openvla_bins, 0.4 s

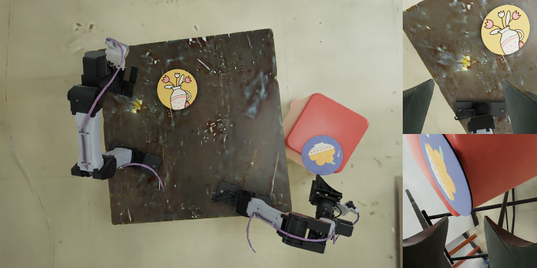R 455 183 1563, 26 -77 58, -8 59 81, 44. L -256 -178 1295, 28 -44 85, 93 34 -12, 87. Camera 1559, -12 -2 -99

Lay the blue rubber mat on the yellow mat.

128 128 128 129 129 129 127 128 128 128 128 128 128 255
